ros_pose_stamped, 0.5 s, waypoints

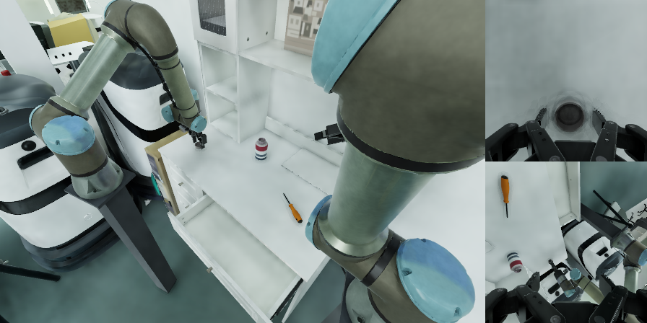R 332 -203 434, 0 81 -59, -73 40 55, 88. L 550 440 17, 0 0 -100, 33 95 0, 69. Camera -261 -226 870, 65 31 -70, 43 -90 0
right_pose: {position: {x: 0.3320, y: -0.2033, z: 0.4342}, orientation: {x: -0.354, y: 0.818, z: 0.417, w: 0.180}}
right_gripper: {position: 0.0876}
left_pose: {position: {x: 0.5499, y: 0.4403, z: 0.0173}, orientation: {x: 0.165, y: 0.986, z: 0.000, w: 0.002}}
left_gripper: {position: 0.0692}

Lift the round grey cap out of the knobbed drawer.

right_pose: {position: {x: 0.3322, y: -0.2034, z: 0.4343}, orientation: {x: -0.354, y: 0.818, z: 0.417, w: 0.180}}
right_gripper: {position: 0.0875}
left_pose: {position: {x: 0.5502, y: 0.4402, z: 0.0155}, orientation: {x: 0.165, y: 0.986, z: 0.000, w: 0.002}}
left_gripper: {position: 0.0298}
